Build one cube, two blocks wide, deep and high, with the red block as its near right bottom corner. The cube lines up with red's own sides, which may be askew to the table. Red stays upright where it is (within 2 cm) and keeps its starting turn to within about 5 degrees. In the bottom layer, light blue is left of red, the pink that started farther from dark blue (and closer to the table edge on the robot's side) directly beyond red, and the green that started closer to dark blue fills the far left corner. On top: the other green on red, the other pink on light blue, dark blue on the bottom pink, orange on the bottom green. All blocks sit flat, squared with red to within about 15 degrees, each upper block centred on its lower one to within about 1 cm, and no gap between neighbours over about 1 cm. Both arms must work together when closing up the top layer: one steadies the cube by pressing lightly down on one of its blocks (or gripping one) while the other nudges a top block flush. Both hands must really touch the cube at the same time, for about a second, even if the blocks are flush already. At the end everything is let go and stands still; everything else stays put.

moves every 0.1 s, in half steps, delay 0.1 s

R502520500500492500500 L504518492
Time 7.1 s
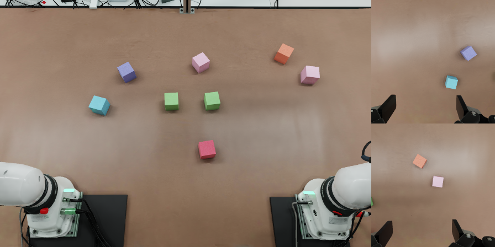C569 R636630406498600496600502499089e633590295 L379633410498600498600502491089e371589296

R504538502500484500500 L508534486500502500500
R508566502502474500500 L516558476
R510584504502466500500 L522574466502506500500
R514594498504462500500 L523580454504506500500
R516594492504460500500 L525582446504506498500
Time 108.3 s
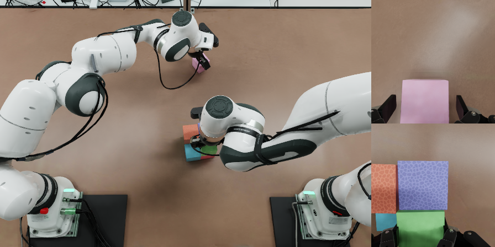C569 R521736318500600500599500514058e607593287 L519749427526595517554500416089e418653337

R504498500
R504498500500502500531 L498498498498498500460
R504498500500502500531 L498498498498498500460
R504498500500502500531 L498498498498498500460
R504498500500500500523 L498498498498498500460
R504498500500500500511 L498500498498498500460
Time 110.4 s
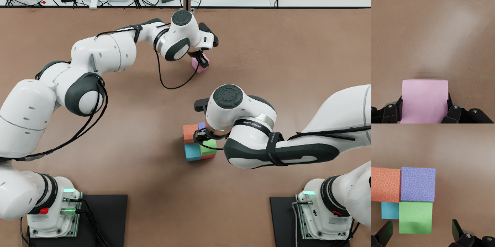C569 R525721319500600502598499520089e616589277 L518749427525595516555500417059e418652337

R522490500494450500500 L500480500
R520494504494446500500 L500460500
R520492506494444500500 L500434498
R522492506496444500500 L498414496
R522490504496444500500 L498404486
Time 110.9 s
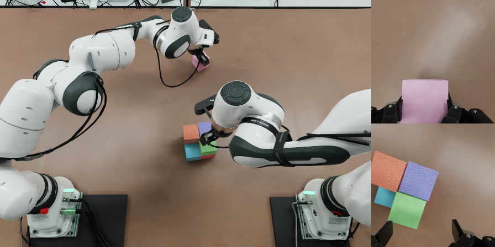C569 R530718321500600502585499553089e620588273 L519742427525595517555500417059e417648337

R524490502496444500500 L496402476
R524492502494444500500 L494410462
R524494502494444500500 L489418450
R522494500494444500500 L487430434500506500490
R522496498496444500500 L485440424500510500490
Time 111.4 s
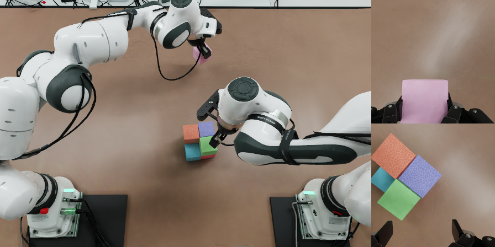C569 R535717323501600502564498577089e622587271 L519726423525595517555500416059e415636334

R522496498496442502500 L483452414500512500490
R522496498496442502500 L485460410500512498490
R522496498494442502500 L485472408502512496490
R520496500496444502500 L485480406502512496490
R520496500496444502500 L485484404502512496490
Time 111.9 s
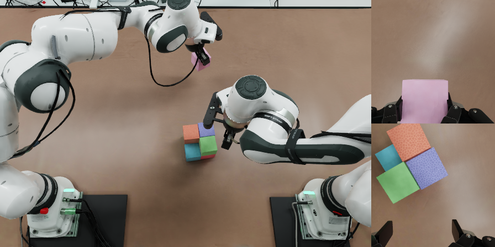C569 R540717324501600502532498595089e625587269 L516717407525596514549500413059e409621327

R522496500496444502500 L487486404502512496490
R522496502496442502500 L489484406504512496490
R524494502496442502500 L491482408504510494490
R524494502496442502500 L491480410504510494490
R524494502496442502500 L491480410504510494490
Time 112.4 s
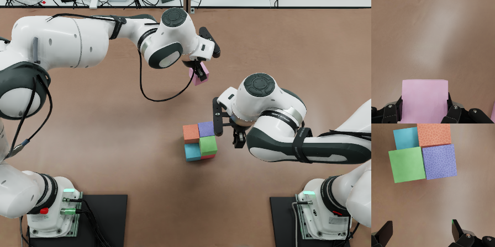C569 R545717325501600502493498600089e628587267 L513716386526596511542499409059e404609318

R526496504496442502500 L493478412504510494490
R528496504496442502500 L493478412504510494490
R528496504496442500500 L495476412504510494490
R528494504498442500500 L497474412504510494490
R530494506498442500500 L499474414504510494490
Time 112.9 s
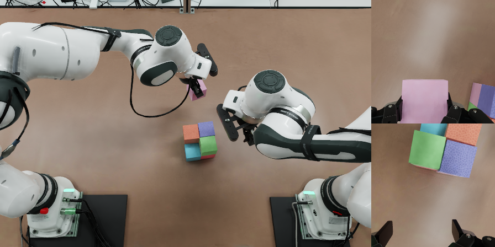C569 R550717327501600501461499592089e632587266 L511715369526596509537499407059e400602311

R532494508498442500500 L499472414504510494490
R536494510498442500500 L499472416504510492490
R538494512500442500500 L501472416504512492490
R538494512500440498500 L501470416506512492490
R540492511502440498500 L501470418506514492490
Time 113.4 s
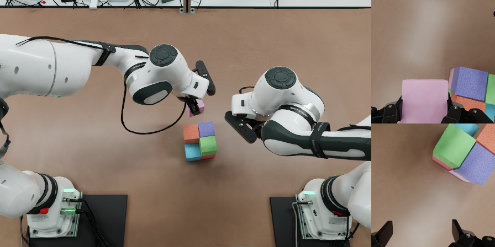C569 R557716328499600500429500570089e637587264 L508714349526596507531498405059e396595300

R540492513502440498500 L503468418506514492490
R542492513502440498500 L503468418506514492490
R544492513502440498500 L505466418506514492490
R544492515502440498500 L507466418506514492490
R544492515500440498500 L509466416508514492490
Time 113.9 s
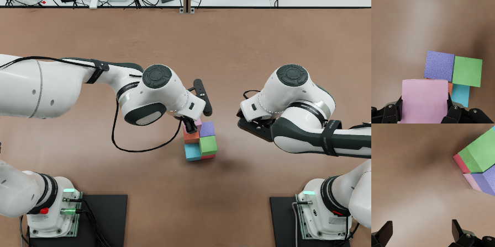C569 R564716330499600500408500540089e642587263 L505713331527596504526497403059e392591290

R544492515500440498500 L509466416508514492490
R532492512502456498500 L515468442508512492490
R524492510502466498500 L517476448506514492490
R518492508502470498500 L521482454506514490490
R516494508502472498500 L523486456504514490490
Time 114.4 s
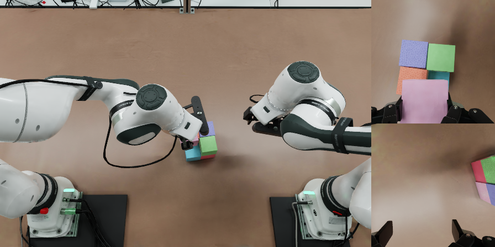C569 R570716332499600500401499515089e646588262 L502713318526596504521499402059e390589282

R516494510502476498500 L525488456504512490490
R516494510500480498500 L527484462504510490490
R514494510500482498500 L530480468504510490490
R510492510502486498500 L532476478506508490490
R508492508502490498500 L532478486506508490490
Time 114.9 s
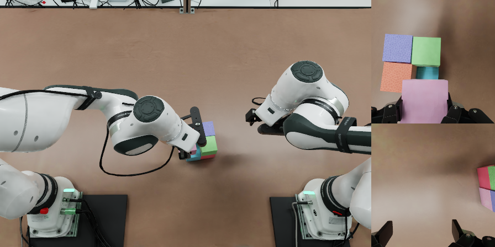C569 R571716332499600500400499506089e647588262 L501715312526597503518498402059e389589280

R506494508502492498500 L534482490506508490490
R506494506502492498500 L534488492504508490490
R506494508502494498500 L534490492504510490490
R506494506 L536490492504510490490
R504494504 L538488494504510490490
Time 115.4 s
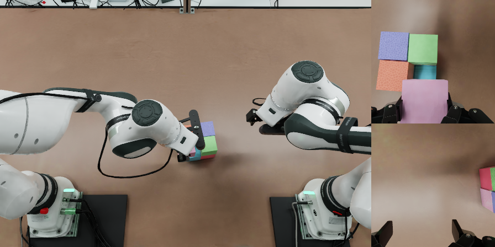C569 R572715333500600500400500502089e648588261 L500717310526596503517499401059e389589280

R500496504 L542484493504510490490
L542482493504510490490
L544482495504510490490
L544482495504508490490
L542482495504508490490
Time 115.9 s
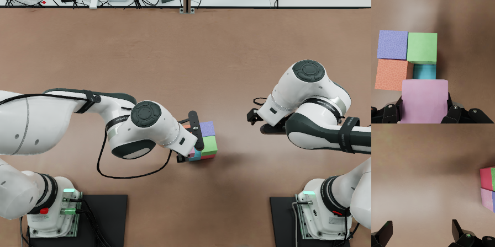C569 R572715333500600501400500502089e649588261 L500717310527596503516499401059e389589280

L538484496502508492490
L530490496500506496490
L522494500
L514500502
L506502502
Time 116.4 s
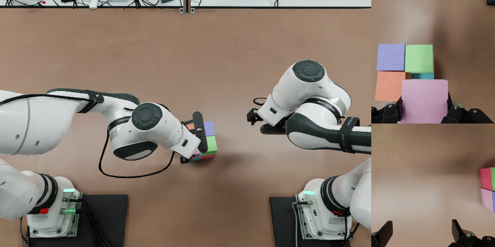C569 R572715333500600501400500502089e649588261 L505715309531595504512500401059e390589280

L498504502
L496502504
L494498504
L494496504
L496496502
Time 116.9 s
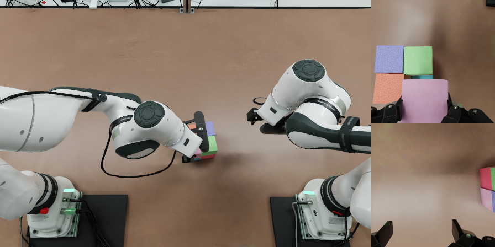C569 R572715333500600501400500502089e649588261 L505715309531595503512499401059e391589282

L496496500
L496496500
L496498500
L496498500
L496516498
L498534496502496500490
L498556496
L500572492496494498490
L506564488494496496490
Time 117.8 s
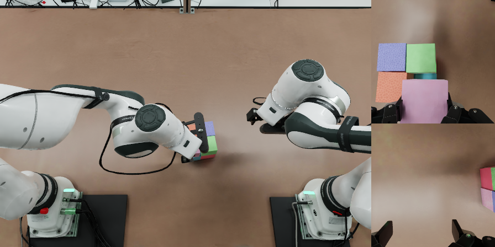C569 R572715333500600500400500502089e648588261 L504719311529596506512503401059e392590284

L508564486492498496490
L510556486494498496490
L512548488496496496490
L516540488496496494490
L522532490496496494490
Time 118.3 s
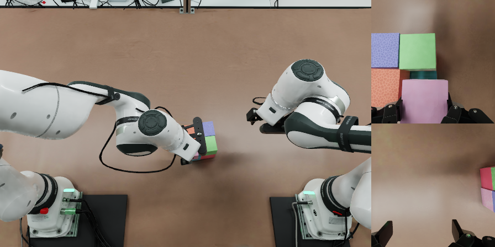C569 R572715333500600500400500502089e648588262 L503729311528596505512502401059e397593291

L522522490496498494490
L526518492496498494490
L526518494496496494490
L524518492496496496490
L520520490494496496490
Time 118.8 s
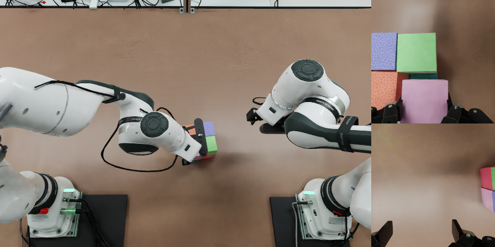C569 R572715333500600500400500502089e648588262 L505731311529596506512502401059e399594293

L518520488494498496490
L514520488494498496490
L514518488496498496490
L514516488496498494490
L516512488496496494490
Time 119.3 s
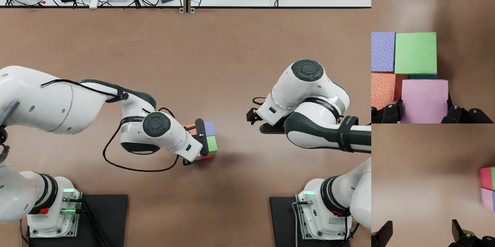C569 R572715333500600500400500502089e648588262 L505733311528596505512502401059e401595295

L514510488496496494490
L514510488496496494490
L514510488496496494490
L510510488
L506508492
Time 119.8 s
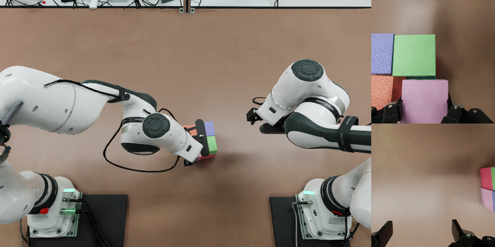C569 R572715333500600500400500502089e648588262 L506733311530595505513501401059e402596295

L504504496
hold
L502496502
L500496502
hold
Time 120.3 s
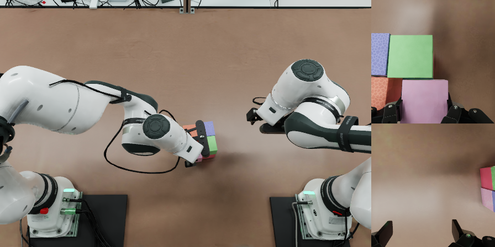C569 R572715333500600500400500502089e648588262 L507734310531595504514499401059e403597296

hold
hold
R500500498500500500460 L498498500500502502514
R500500498500500500460 L498498500500502502511
R500500498500500500460 L498498500500502502511
R500500498500500500460 L496498500500502502505
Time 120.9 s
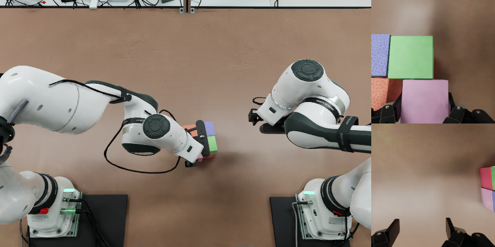C569 R572715333500600500400500502065e648588262 L508734310531595504514499401067e403597296

R500500498500500500460
R500500498500500500460 L496500500
R500500498500500500467 L496500502
R500500498500500500482 L496500502
R500500498500500500493 L496498504
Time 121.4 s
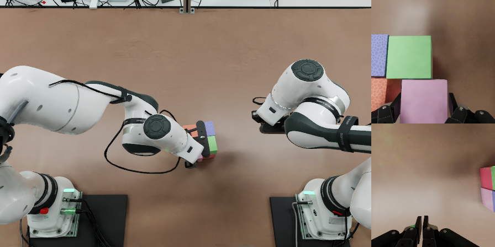C569 R572715333500600500400500502004e648588262 L507734309530595504513500401070e403597296

L498498502
hold
hold
hold
hold
